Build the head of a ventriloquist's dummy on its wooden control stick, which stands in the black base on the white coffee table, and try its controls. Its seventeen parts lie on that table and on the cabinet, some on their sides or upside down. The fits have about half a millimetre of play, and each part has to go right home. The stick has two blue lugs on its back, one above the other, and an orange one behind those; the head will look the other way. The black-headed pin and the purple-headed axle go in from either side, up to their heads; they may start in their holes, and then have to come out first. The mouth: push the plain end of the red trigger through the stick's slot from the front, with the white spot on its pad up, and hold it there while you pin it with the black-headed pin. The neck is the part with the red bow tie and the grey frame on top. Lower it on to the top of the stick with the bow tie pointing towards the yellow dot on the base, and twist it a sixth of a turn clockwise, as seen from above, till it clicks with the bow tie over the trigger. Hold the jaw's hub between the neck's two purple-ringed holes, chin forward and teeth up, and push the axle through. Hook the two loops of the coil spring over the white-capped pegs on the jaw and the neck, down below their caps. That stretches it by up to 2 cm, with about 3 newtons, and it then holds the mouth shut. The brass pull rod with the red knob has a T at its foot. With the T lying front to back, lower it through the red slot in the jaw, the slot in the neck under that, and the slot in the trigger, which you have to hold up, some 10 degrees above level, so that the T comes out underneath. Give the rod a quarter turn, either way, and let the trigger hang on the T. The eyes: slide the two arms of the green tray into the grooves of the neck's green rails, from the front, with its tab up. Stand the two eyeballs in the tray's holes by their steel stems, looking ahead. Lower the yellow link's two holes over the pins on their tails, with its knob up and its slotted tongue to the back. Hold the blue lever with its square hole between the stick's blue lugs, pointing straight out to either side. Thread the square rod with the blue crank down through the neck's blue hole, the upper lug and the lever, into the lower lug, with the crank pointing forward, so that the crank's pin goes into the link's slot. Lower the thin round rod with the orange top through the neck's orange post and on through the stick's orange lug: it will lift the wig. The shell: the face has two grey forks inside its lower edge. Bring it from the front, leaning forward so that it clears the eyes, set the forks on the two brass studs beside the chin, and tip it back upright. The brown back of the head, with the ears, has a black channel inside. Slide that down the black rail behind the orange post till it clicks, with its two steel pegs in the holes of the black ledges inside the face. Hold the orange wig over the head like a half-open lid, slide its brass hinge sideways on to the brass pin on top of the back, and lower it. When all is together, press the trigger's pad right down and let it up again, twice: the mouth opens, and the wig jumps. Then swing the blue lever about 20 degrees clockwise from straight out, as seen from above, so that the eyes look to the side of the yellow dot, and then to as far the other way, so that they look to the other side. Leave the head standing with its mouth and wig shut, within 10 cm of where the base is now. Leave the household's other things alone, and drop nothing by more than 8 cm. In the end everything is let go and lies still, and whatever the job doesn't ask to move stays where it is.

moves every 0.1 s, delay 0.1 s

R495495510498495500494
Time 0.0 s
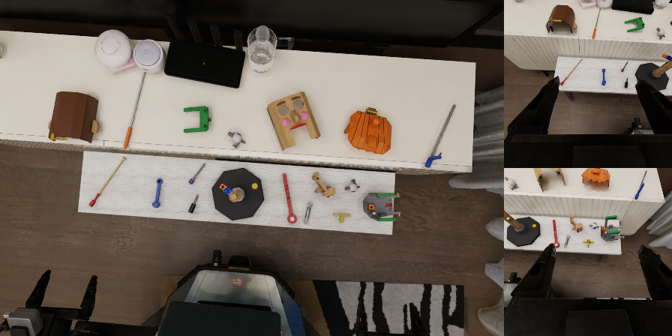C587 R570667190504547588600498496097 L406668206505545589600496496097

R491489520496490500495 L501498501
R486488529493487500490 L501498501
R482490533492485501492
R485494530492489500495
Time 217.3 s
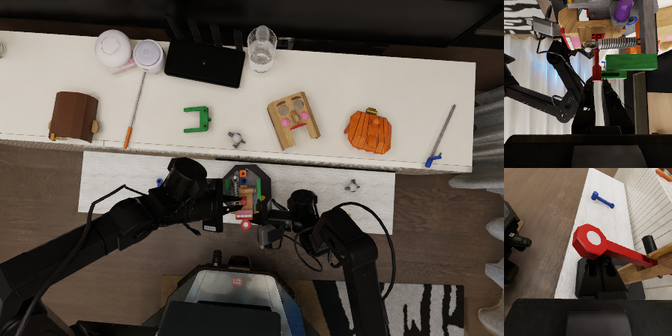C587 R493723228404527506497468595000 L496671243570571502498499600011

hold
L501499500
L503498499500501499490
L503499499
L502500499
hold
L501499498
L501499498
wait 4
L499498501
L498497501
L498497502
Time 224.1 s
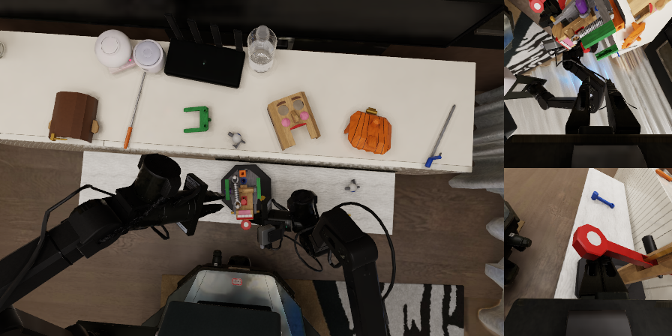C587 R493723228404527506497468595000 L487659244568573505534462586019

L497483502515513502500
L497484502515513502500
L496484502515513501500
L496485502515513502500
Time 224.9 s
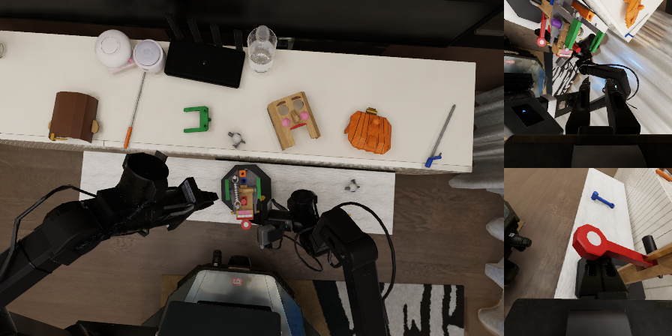C587 R493723228404527506497468595000 L484651245566575508563439548019

L498490501514514503500
L499491500513514503500
L498493500513514503500
L499493500513514503500
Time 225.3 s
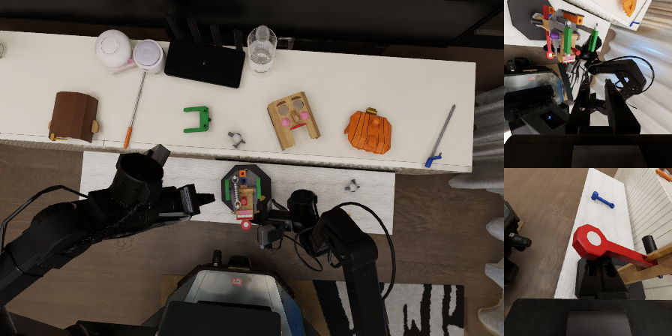C587 R493723228404527506497468595000 L482647245565576509573435521019

L499496500513514504500
L500496500512515504500
L501498500512515504505
L502499500512515504505
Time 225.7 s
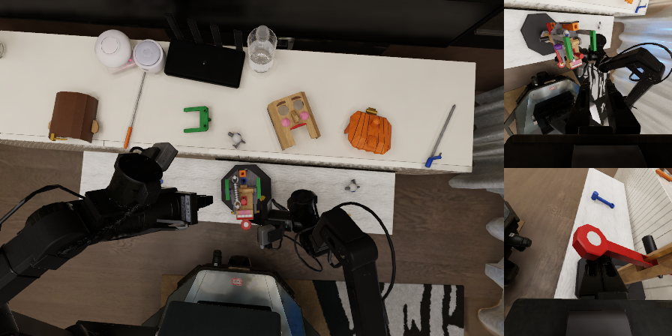C587 R493723228404527506497468595000 L482646245562578510578439489021

L502500499511515504500
L503501500511515504500
L504503500511515505500
L505505500511515505500
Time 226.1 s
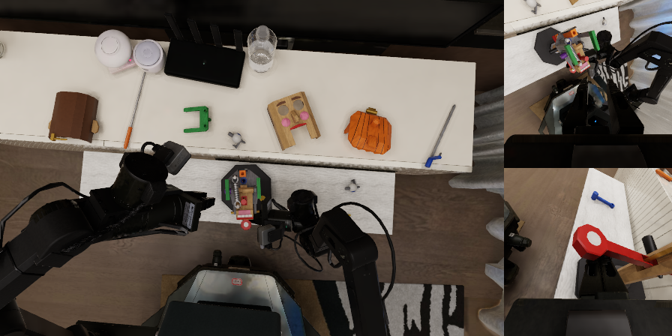C587 R493723228404527506497468595000 L482647245560580510577447465024

L506507499510516505500
L506509499510516505500
L508512499509517505500
L509513499509517505500
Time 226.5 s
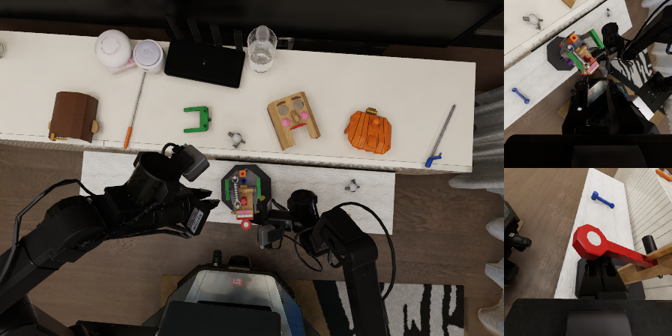C587 R493723228404527506497468595000 L484650245556582508569459441024

L510516499509516506500
L510517497508517506500
L511517497508517505500
L510517497508517505500
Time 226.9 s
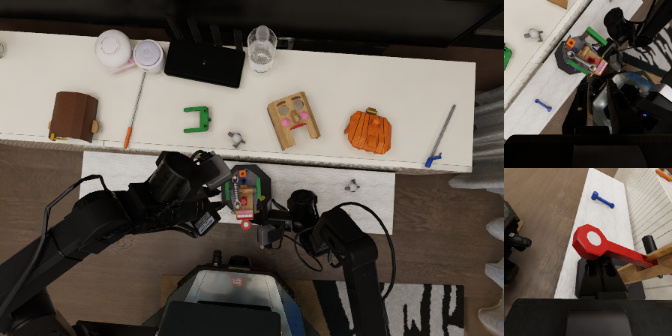C587 R493723228404527506497468595000 L487657244550586505553474419024

L510516497507517505500
L510516497507517505500
L507509498504510503500
L505508497504510503500
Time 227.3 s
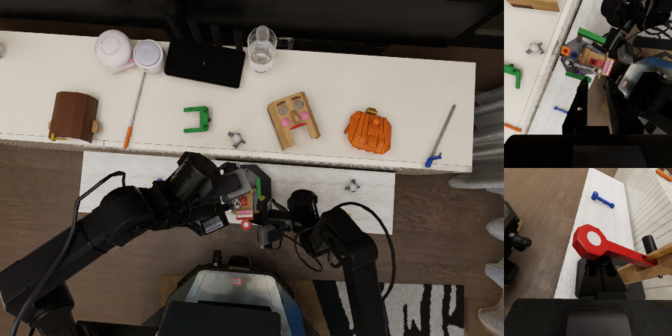C587 R493723228404527506497468595000 L490663244546589503537484408024

L505507498505512503500
L505507498505511503500
L505507498504510503500
L504507497503510503500
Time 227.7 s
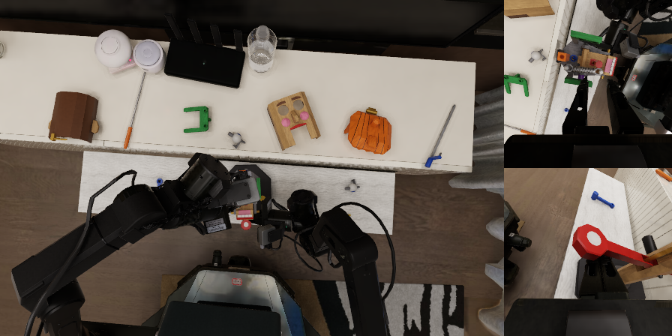C587 R493723228404527506497468595000 L491666243543590502523492403024

L505505497504510502500
L504504498503508502500
L502500497504509502500
L500497497505512502500
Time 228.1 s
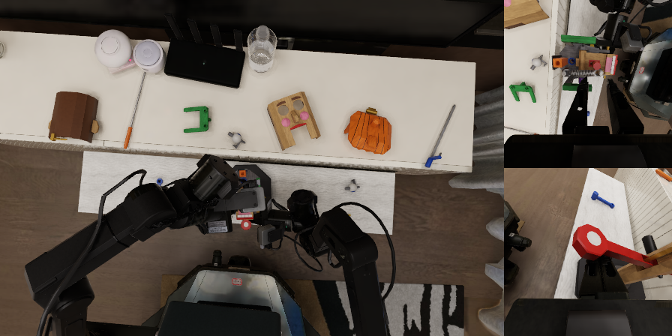C587 R493723228404527506497468595000 L492669242540592501510497401024

L501495497503508501500
L501496499
L501499500
hold
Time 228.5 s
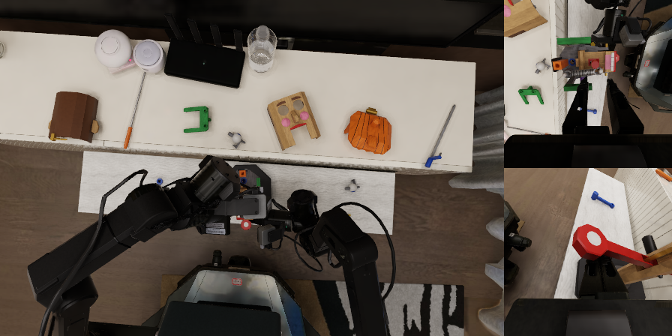C587 R493723228404527506497468595000 L492668242538592500501500400024

hold
L501498500
L501498500
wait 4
L502509501
L504516502
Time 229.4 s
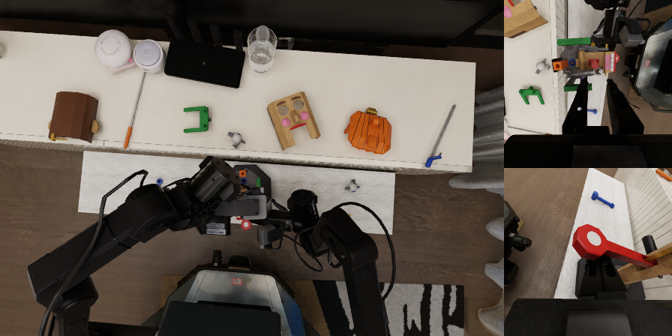C587 R493723228404527506497468595000 L492668242539592501501500400024

L503515501
L502514501
L503512501
L503511501
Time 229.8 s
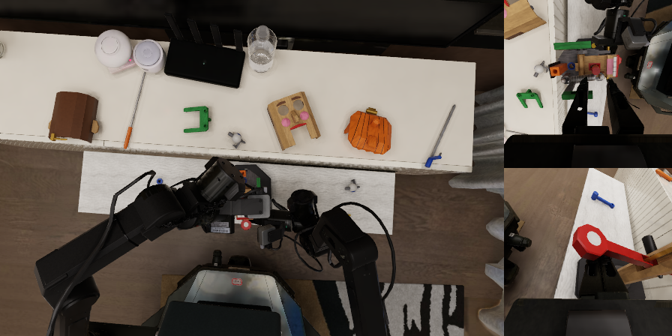C587 R493723228404527506497468595000 L494672242538592501501501400024

L501509501
L501508501
L501508502
L502509501
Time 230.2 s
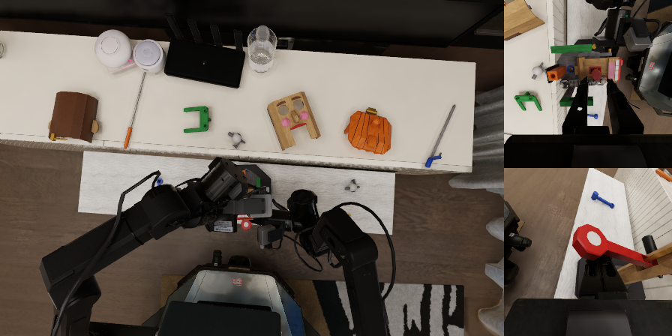C587 R493723228404527506497468595000 L495675242538592501501501400024

L502509501
L502507501
L500504501500500500476
L500501501501500500476
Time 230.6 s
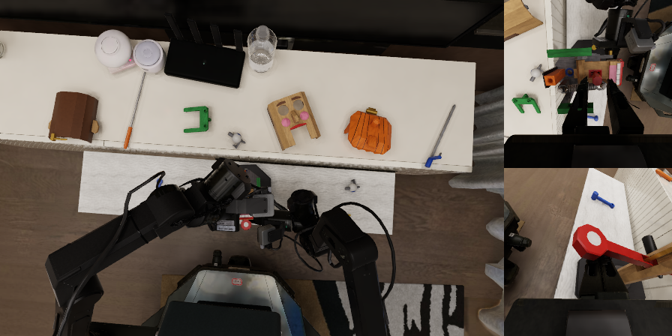C587 R493723228404527506497468595000 L496678242538593501501501400018

L499500501500500500489
L499501501500500500490
L499500501500500500490
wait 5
L500499500500495500490
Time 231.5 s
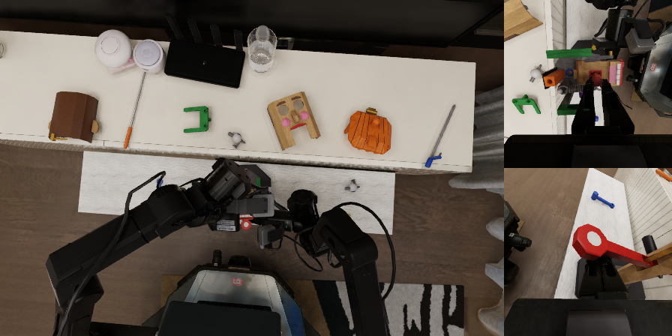C587 R493723228404527506497468595000 L496678242538593501501501400011

L501498500500490499490
L502499498500486500490
L502500497499483501490
L502500498500482500490
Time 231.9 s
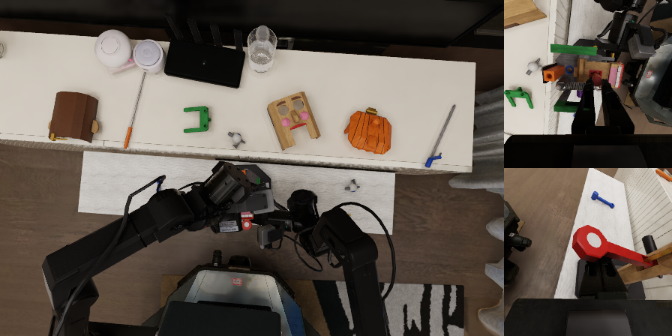C587 R493723228404527506497468595000 L496678242537593507519500402011

L502500497500483500490
L501500498500482500490
L501499498500482500490
L502500497500482500490
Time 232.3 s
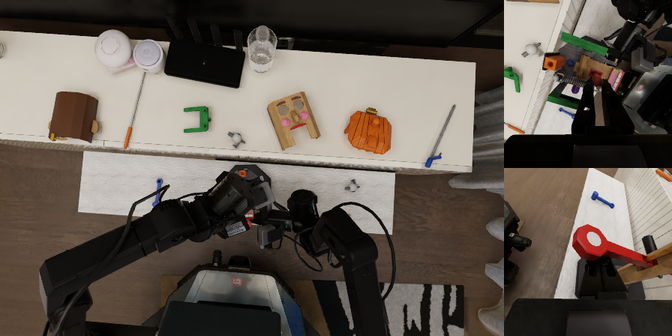C587 R493723228404527506497468595000 L496678242534593515542499409011

L502500497500482500490
L502501497500483500490
L502502497500483500490
L502501498500482500490
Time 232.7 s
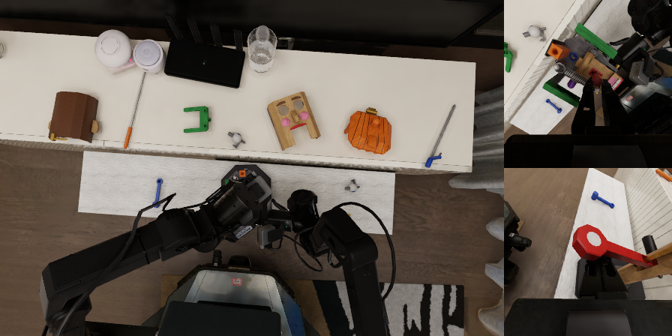C587 R493723228404527506497468595000 L496678242529593524564499423011

L502500498501482500490
L503500497500486500490
L503501497500489500490
L503501497500494500490
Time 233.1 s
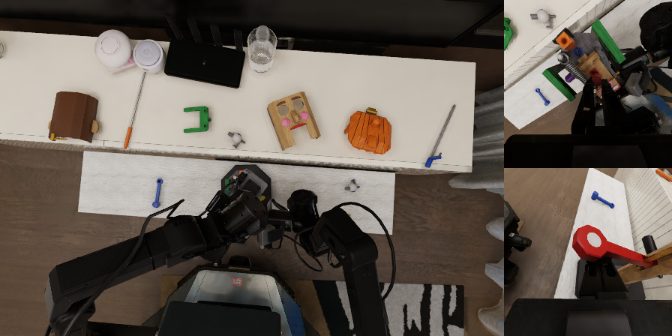C587 R493723228404527506497468595000 L496678242523593530581500441011

L503501498
L502501498
L502501498
L502501497
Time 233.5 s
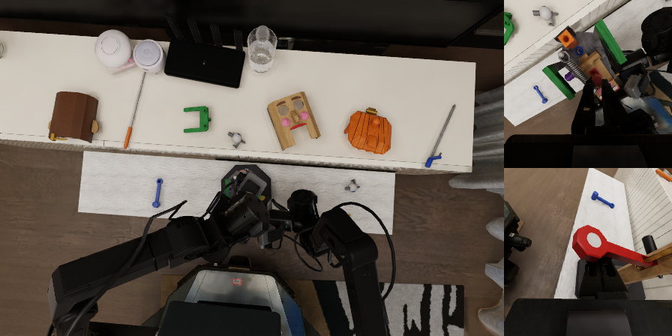C587 R493723228404527506497468595000 L496678242521593531583500444011

L502501497
L502501498
L502500498
hold
hold
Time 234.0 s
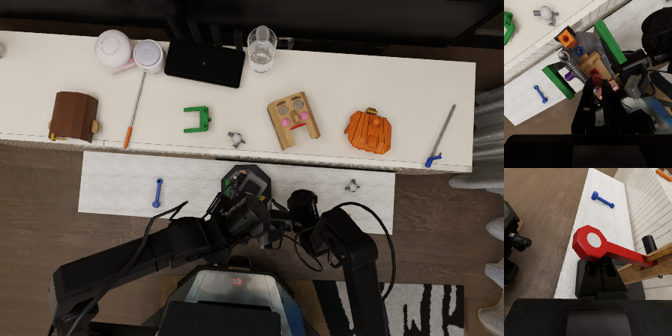C587 R493723228404527506497468595000 L496678242521592532583501444011

L500501499500500500514
L500501500500500500508
L500500500500500500505
hold
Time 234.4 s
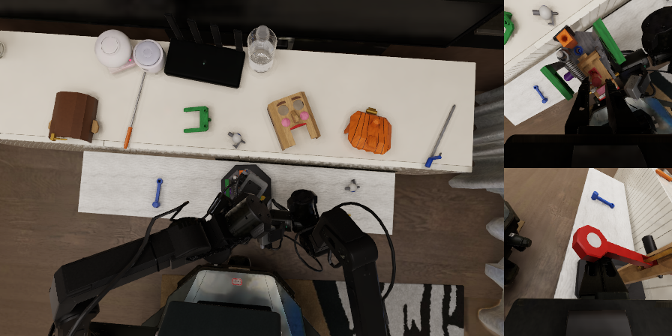C587 R493723228404527506497468595000 L496678242521593532583501444020

L499498501
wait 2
L498492498
L497485496
L495475493
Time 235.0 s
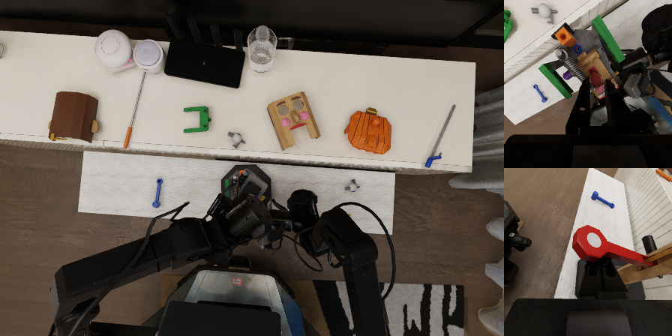C587 R493723228404527506497468595000 L496678241520593531582501443019

L494467493
L496476496
L499489499
L499498501
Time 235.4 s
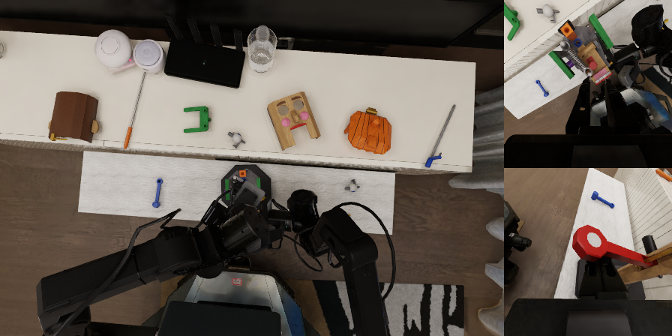C587 R493723228404527506497468595000 L495668239523592531582499443019

hold
L498501501
L498501501
L499501501
R502506503501500500500
R504513506502501500500
R503517507
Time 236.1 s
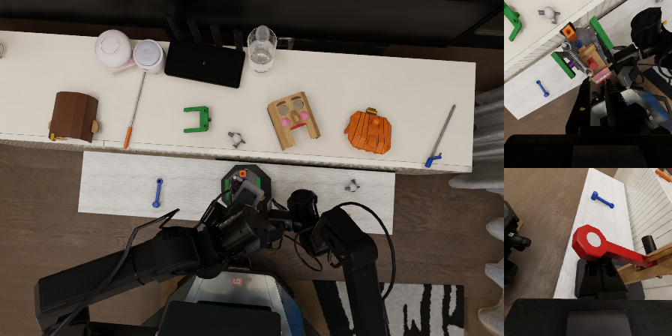C587 R493724229404527507497466594000 L495668239522592531583499444019

R502520505
R506514503
R512508502
R515502501
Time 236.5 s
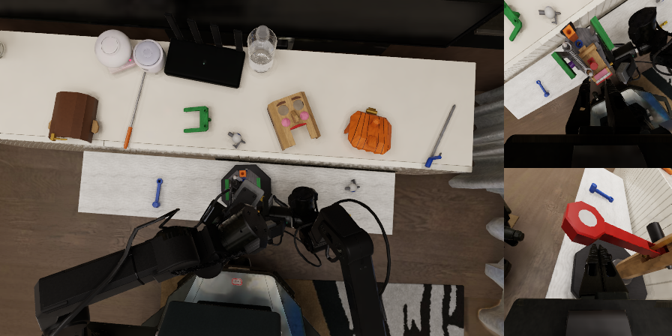C587 R495728231404527507497465594000 L495668239522592531583499444019

R514499501
R511498500
R509497500
R509497500
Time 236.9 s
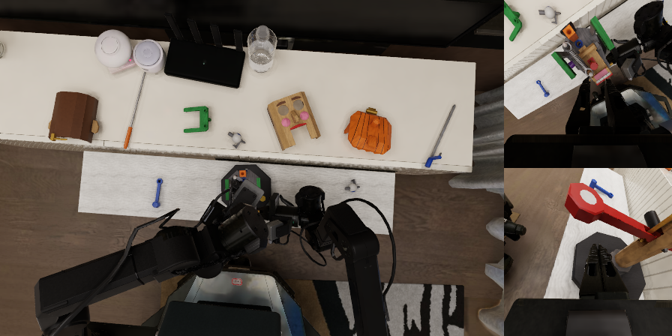C587 R499729231404527507498465594000 L495668239522592531583499444019

R509497499
R509497500
R506498500
R503499500
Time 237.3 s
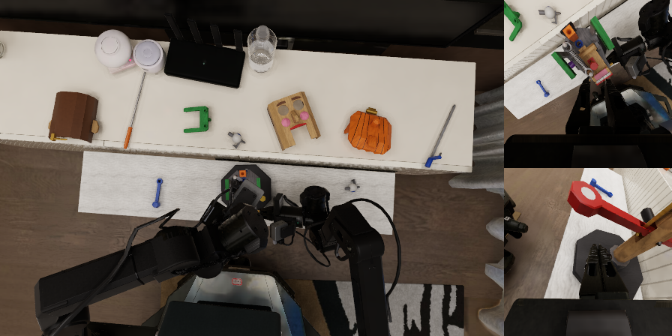C587 R502728231404527508498465594000 L495668239522592531583499444019

hold
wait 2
R515499501499498499514 L491494507498502496500
R530498502499498497506 L483487514496503492500
R539492506494500494506 L474481520497503489500
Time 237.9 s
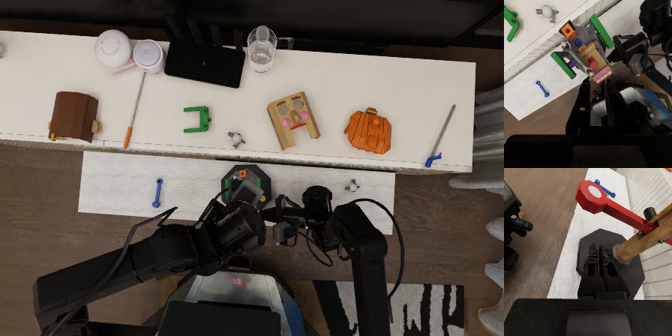C587 R505728229404528504495466594005 L493669239524593528581497441019

R539485507491501492500 L474476522499504486500
R529483507493501494500 L479481516500504489500
R516480505491501493505 L479486513501505489500
R506479501487500491500 L480486512502509486500
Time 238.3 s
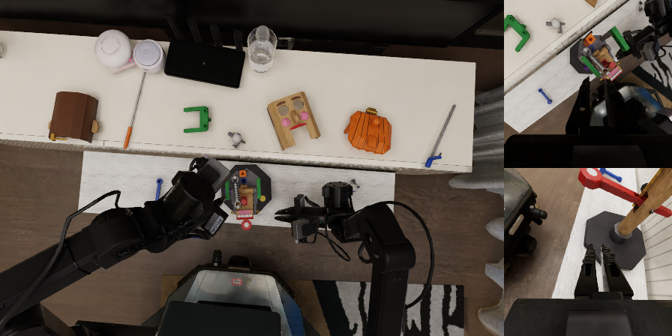C587 R518724229407538500492482598009 L485660247544587523573481434019

R497476497486500489506 L477489513504509486500
R492474497487500489500 L478488514506508486500
R488474494488500488505 L481494510507510487500
R487475494488500487500 L483500508507510489500
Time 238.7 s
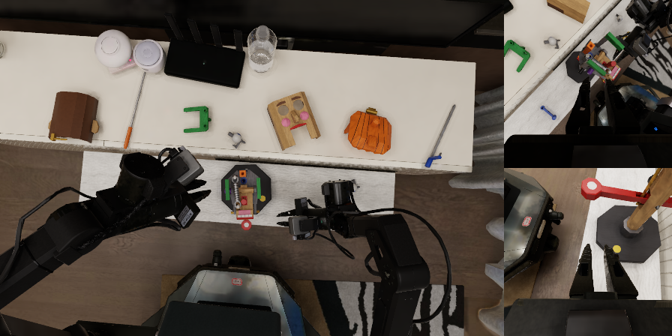C587 R517717226415552490492506600015 L477656251563575520557472422019

R486474492490500487500 L484505506508510489500
R486474491491500487500 L485508506509510489500
R486473490492501486505 L483515504509509490500
R486472490493502485505 L483518503510509490500
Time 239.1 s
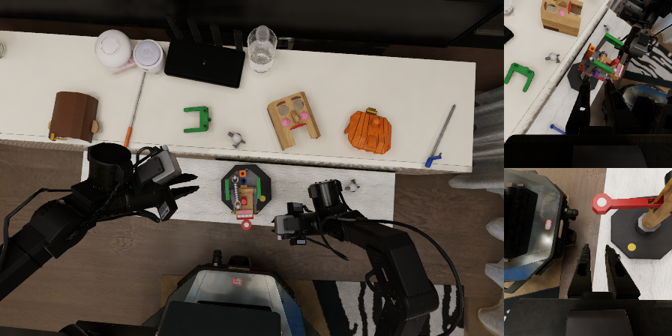C587 R514711222425564483497522597018 L473658253576563516541474413019

R486470490495503484505 L481524500510510491500
R487469490497504484500 L480528498510510491500
R489468492499505486500 L477530495510508491500
R491467493500505487500 L476534492509507491500
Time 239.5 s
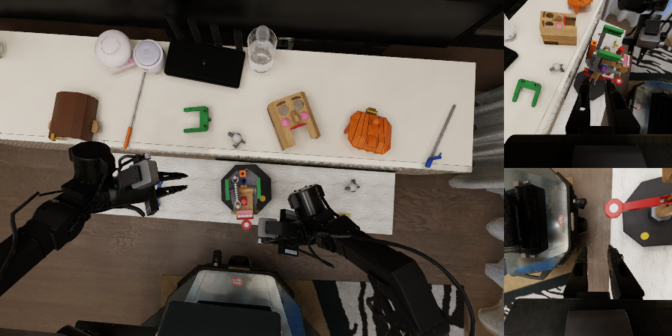C587 R511702218442579480511531594023 L466665253587548513523484404019

R494475496501503491500 L482526493505504494500
R495476499503504493500 L482524491504503495500
R497476501503506491500 L480523488507505492500
R497474501503506491500 L478525487507504492500
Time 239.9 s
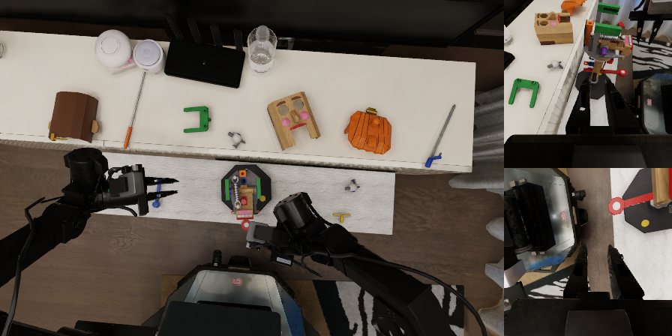C587 R510693216455588485525528593023 L458676249593535510513494401019

R495467506506507491500 L478527484505503493500
R496463509507510489500 L478524482505503493500
R494471507506506495500 L485515488503501496500
R491472511506504497500 L494507495
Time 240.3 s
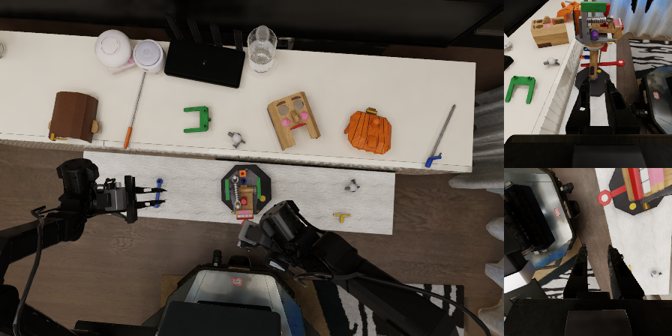C587 R509681219466594496539518590023 L450685244596527509510498400019

R493471517507508494500
R491471518507508495500 L501498500
R485476520506505497500 L501497500
R484482522505505496500 L501497500
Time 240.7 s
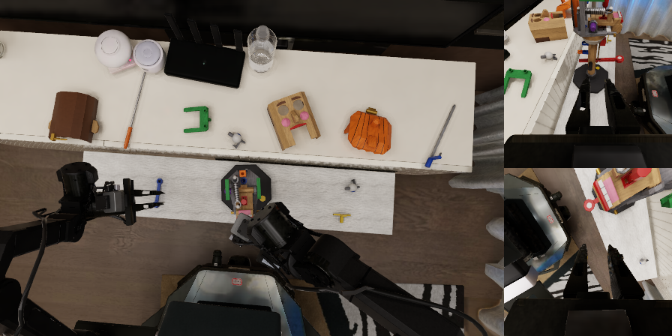C587 R508672225473596506549509587023 L450686243596527509510498400019

R482485524505505497500 L501498500
R484489519503503498500
R490496510
R491501509501501499500
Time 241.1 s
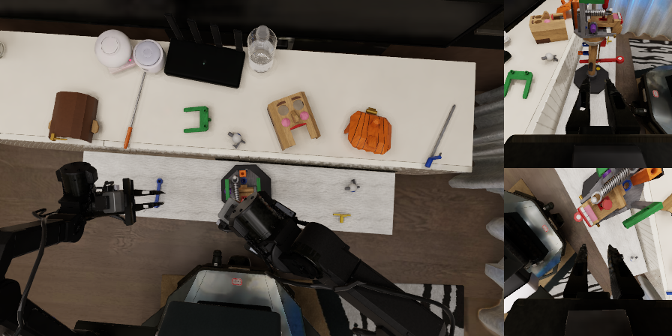C587 R503666233476596513554502584023 L450686244596527509509499400019

R492503510
R491503512
R493504509
R494504508501500499500
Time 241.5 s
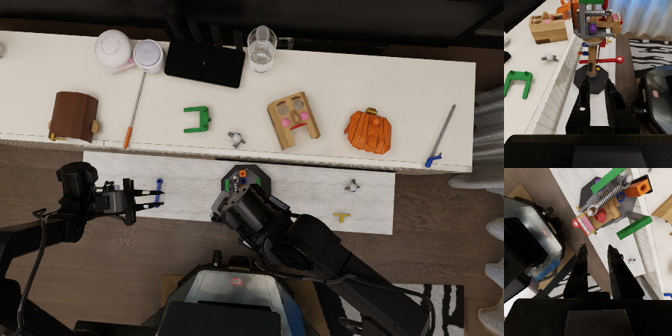C587 R501666236477596514555502584023 L450685243596527509509499400019

R495504507
R495503508
R495503508500501499500
R496503506
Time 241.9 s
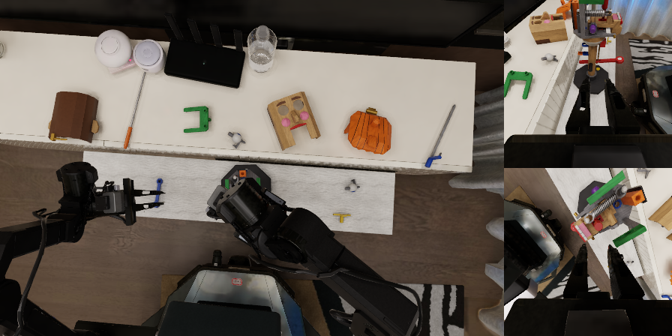C587 R499666238477596514555501584023 L450685243596527509509499400019

R497504503
R499503502
R500502501
hold
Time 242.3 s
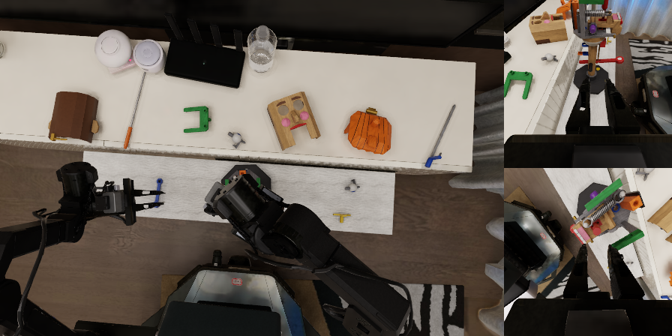C587 R498667239477596514555501584023 L450685243596527509509499400019

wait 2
R499509503501496499500
R497517504502493499500
R498515502501495500500
R499513500
